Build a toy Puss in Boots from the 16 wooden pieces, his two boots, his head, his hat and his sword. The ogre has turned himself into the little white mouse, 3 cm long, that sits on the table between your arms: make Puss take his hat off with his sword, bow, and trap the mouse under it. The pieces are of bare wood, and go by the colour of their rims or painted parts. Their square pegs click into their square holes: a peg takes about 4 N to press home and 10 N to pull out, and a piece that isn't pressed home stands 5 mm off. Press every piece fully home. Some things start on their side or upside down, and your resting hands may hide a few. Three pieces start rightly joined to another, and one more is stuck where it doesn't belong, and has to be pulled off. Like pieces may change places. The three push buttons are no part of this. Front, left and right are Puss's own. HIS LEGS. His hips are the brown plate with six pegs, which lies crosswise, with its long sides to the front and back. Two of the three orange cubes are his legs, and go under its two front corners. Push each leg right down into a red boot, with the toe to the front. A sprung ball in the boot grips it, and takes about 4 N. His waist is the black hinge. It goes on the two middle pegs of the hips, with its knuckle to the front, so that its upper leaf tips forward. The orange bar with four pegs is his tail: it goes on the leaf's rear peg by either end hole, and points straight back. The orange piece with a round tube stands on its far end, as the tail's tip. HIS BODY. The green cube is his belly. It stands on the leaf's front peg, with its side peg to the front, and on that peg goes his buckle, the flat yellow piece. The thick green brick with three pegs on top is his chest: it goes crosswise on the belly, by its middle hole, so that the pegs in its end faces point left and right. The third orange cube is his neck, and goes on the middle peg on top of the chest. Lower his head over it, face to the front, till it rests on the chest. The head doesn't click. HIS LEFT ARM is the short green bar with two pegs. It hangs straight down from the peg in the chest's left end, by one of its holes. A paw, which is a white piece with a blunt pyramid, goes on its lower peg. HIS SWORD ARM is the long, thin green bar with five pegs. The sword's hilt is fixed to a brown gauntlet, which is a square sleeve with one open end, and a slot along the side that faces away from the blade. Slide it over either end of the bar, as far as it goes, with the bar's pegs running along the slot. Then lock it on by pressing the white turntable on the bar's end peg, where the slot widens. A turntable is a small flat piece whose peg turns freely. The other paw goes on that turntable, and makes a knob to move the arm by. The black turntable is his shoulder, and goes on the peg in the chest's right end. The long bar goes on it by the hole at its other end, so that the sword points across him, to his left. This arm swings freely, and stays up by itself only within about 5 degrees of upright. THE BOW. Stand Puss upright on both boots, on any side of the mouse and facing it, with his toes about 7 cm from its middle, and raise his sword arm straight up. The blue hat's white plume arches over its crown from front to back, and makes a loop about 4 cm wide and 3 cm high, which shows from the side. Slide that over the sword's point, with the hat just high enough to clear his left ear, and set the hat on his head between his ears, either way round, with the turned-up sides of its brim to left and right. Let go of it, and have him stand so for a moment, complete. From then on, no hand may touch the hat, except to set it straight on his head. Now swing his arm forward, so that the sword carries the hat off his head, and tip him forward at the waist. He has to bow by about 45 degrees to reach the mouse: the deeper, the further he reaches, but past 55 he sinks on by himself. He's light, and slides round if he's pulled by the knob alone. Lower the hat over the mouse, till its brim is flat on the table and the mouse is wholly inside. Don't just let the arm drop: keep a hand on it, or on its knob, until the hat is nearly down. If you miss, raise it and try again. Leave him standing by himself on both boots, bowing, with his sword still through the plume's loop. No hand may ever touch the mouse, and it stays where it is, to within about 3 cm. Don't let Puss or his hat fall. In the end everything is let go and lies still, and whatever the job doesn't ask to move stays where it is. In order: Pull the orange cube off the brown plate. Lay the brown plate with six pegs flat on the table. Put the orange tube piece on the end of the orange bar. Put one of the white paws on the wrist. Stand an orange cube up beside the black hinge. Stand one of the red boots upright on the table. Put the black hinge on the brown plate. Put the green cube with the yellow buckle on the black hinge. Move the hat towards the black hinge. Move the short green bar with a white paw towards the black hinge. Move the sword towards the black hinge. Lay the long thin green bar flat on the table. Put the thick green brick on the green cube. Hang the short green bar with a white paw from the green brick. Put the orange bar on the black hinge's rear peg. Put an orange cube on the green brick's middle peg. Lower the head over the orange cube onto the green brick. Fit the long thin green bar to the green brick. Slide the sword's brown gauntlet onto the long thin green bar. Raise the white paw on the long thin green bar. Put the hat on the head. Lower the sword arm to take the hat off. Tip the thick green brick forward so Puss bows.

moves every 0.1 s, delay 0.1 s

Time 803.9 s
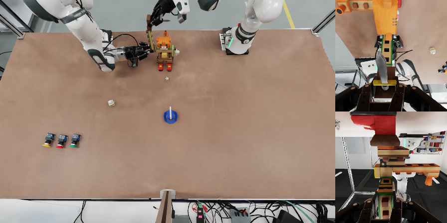C571 R474695424598479497503502600032e394594398 L473648424432573501496498400039e620562452

L502502501
L502504501
L502504500
L502503500
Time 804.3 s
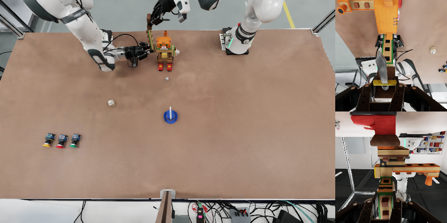C571 R474695424598479497503502600032e394594398 L473648425432573502496498400039e620562452

hold
hold
hold
hold
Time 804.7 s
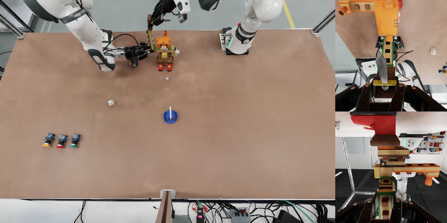C571 R474695424598479497503502600032e394594398 L473649425432573502496498400039e620562452

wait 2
L499501499
L499503499499501499490
L499504500
L499505500
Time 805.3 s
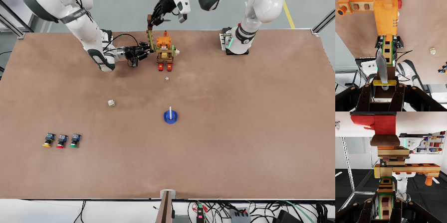C571 R474695424598479497503502600032e394594398 L473649425432573501496498400039e620562452

L499504500
L499504500
L498503500
L498503499
L498503499
L498503499
L498503499
L498503499
L498503499
L498502499
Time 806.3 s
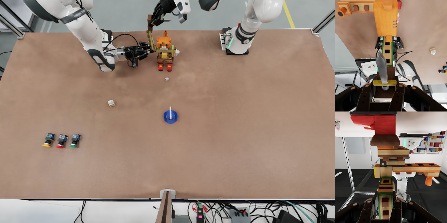C571 R474694424598479497503502600032e394594398 L474649425432574501495498400039e620562452

L498502499
L498500499
L498499499
L498498499
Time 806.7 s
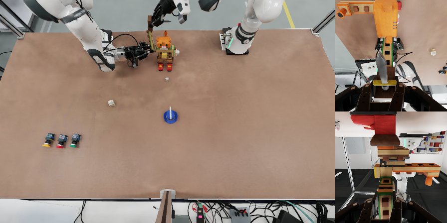C571 R474694424598479498503502600032e394594399 L474650425433574501495498400039e620562452

L498498499
L498498500
L498499500
hold
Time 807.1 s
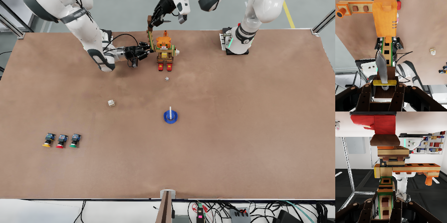C571 R474694424598479498503502600032e394594399 L473650425433574501495497400039e620562452

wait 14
L500500501
L500501501
L500503501
L500504500
L500506500
L500507499
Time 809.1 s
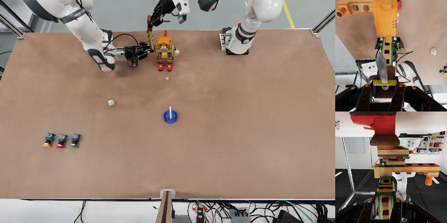C571 R474694424598479498503502600032e394594399 L473651425433574502494497400039e619562452

L500508500
L500508500
L500508500
L500508500
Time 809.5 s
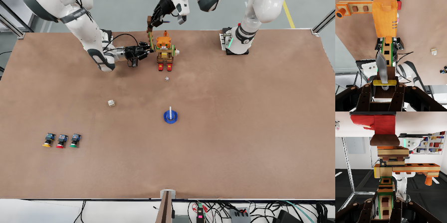C571 R474694424598479498503502600032e394594399 L473651425433574502494497400039e619562452

L500508500
L500508500
L501508500
L501508499
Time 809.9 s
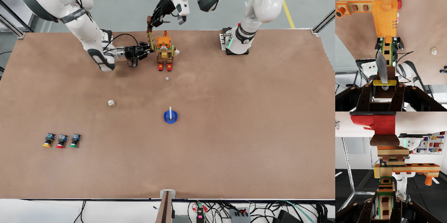C571 R474695424598479498503502600032e394594399 L473651425432573502495498400039e619562452

L502507499
L503507499
L503507499
L503507499
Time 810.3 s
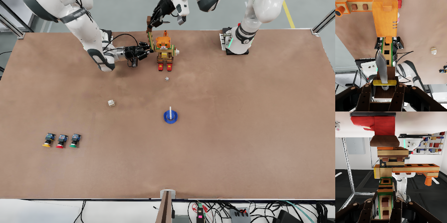C571 R474695424598479498503502600032e394594399 L472651425432573501495497400039e618562452

L503507499
L503506499
L503506499
L503506499
L503506499
L503501499
L503495499
L503491499
L502487499
L503487499
L503487499
L503488499
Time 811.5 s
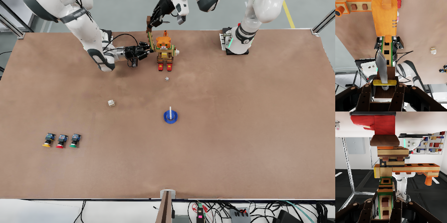C571 R474695424598479498503502600032e394594399 L472651425432573501495497400039e618562452

L503489499
L503489499
L503489499
L503489499
L503489499
L503489499
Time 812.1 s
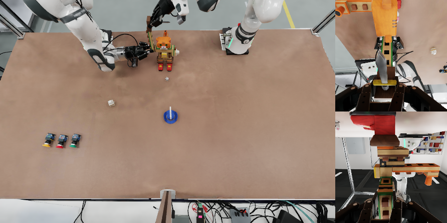C571 R474695424598479498503502600032e394594399 L472651425433574501495497400039e618562452

L503489500
L503490501
L502491503
L502494503
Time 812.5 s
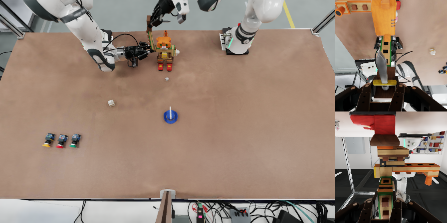C571 R474694424598479498503502600032e394594399 L473649424433574501495497400039e619562452

L501498502
hold
L501503500
L501503500
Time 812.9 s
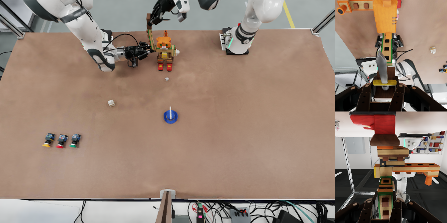C571 R474694424598479498503502600032e394594399 L473648425433574502495498400039e620562452

L501503500
L501502500
hold
hold
hold
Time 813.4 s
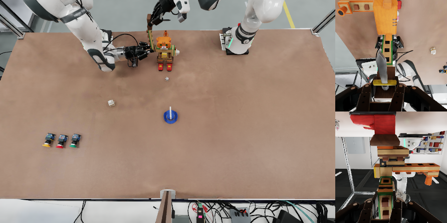C571 R474694424598479498503502600032e394594399 L473648425433574502495498400039e620562452

hold
L500502500500499500490
L501505500500499499490
L501505500
L500504500
L499503500
L499502499
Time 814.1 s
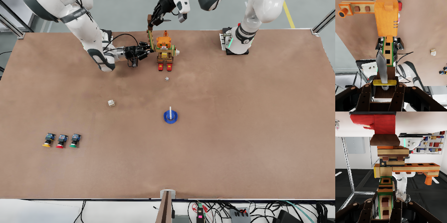C571 R474694424598479498503502600032e394594399 L474649425434575502495498400039e620562452

L499501499
L498501499
L498501499
L498501499
L499501498
L499501498
L499502498
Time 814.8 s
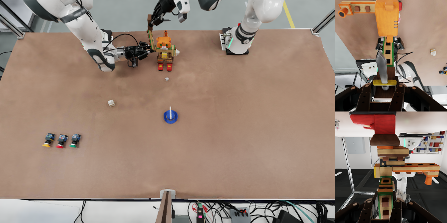C571 R474694424598479498503502600032e394594399 L474649425433575501496498400039e620562452

L499501499
L499501500
hold
hold
L499501499
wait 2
L499500500
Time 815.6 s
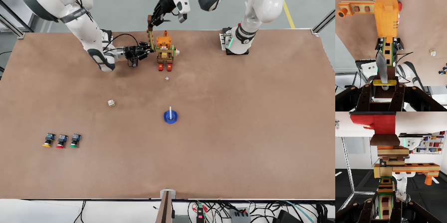C571 R474694424598479498503502600032e394594399 L474650425434575501496498400039e620562452

L498500500
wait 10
L500501500
hold
L501503500
L501504500
L501505500
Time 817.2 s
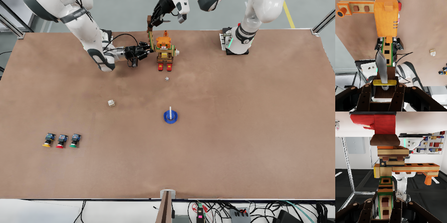C571 R474694424598479498503502600032e394594399 L473650425434575501496498400039e619562452

L501506500
L501507501
L501508501
L502508501
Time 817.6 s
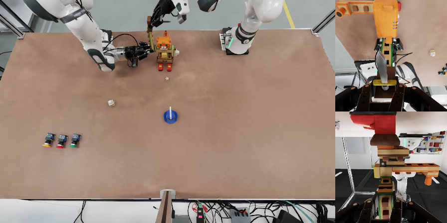C571 R474694424598479498503502600032e394594399 L473651424434575500496497400039e619562452

L502507502
L503507501
L503506501
L503506501
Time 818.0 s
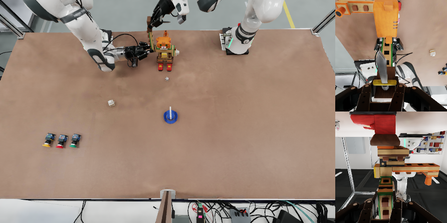C571 R474694424598479498503502600032e394594399 L473651425433574501496497400039e618562452

L503506501
L503506501
L503506501
L503505500
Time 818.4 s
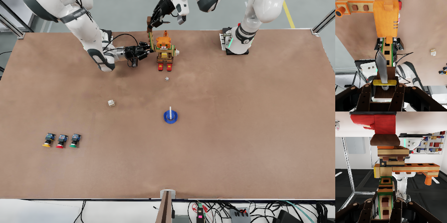C571 R474694424598479498503502600032e394594399 L473652425433574501496498400039e618562452

L503502500
L502496500
L501494500
L501494500
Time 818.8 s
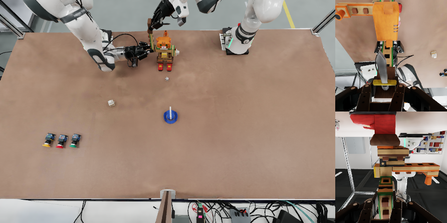C571 R474694424598479498503502600032e394594399 L473654425434575501496498400039e617562452

L501501500
L502507499501500501490
L502511500
L502514500500500501490
L502517500
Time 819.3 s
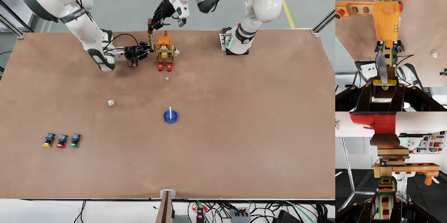C571 R474694424598479498503502600032e394594399 L473655425432574502496499400039e617562452

L502519501498500500490
L501519500497500499490
L499518500497500498490
L499519500499500497490
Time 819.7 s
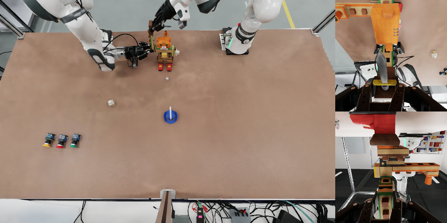C571 R474694424598479498503502600032e394594399 L474658425432573500496497400039e615563452

L499520500500500496490
L500522500500500497490
L500523500
L499522500
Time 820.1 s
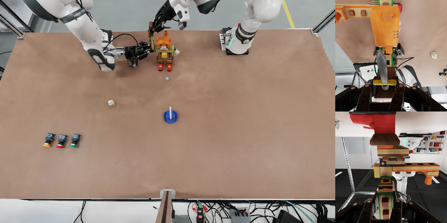C571 R474694424598478498503502600032e394594399 L474661425432574500496497400039e614563452

R499502500 L498517500
R499502500 L497513500
R499502500 L497511500
R499502500 L498512500
